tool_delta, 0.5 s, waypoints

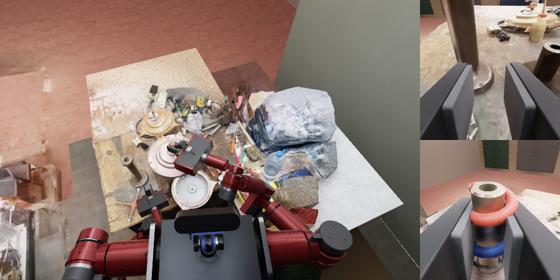R -150 783 459, -87 21 45, 47 9 88, 15. L -340 1207 443, -41 30 86, 90 0 43, 21. Camera 1315, 0 85 53, 100 0 0

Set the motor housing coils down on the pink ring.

R323527552453501500485 L500500500500500500501
